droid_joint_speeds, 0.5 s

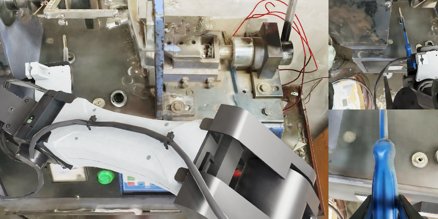R joints 64 124 95 -39 27 50, 287 176 389, 55 8 -83, 15 -99 0, 25. L joints 12 77 97 -83 5 11, 276 277 629, 46 1 -89, 2 -100 0, 98. Camera 3 17 1019, 43 -2 -90, 0 -100 2

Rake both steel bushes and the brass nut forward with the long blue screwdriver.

[0.00, 0.05, 0.02, -0.02, 0.00, 0.00, 1.00, 0.00, 0.00, 0.00, 0.00, 0.00, 0.00, 0.00]
